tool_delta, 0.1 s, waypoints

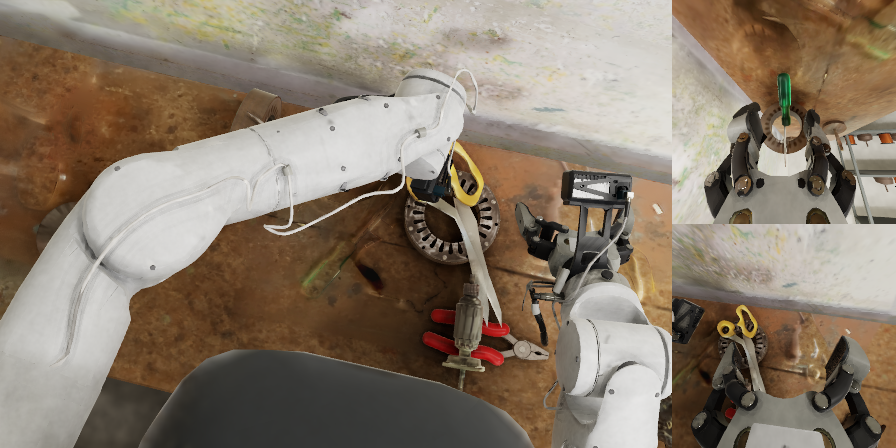R 294 859 217, 6 59 80, 100 0 -7, 120. L 3 928 301, -35 93 13, -37 -1 -93, 55. Camera 1022, 0 97 22, 100 0 0

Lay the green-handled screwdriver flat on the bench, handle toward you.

L500499500500500499499
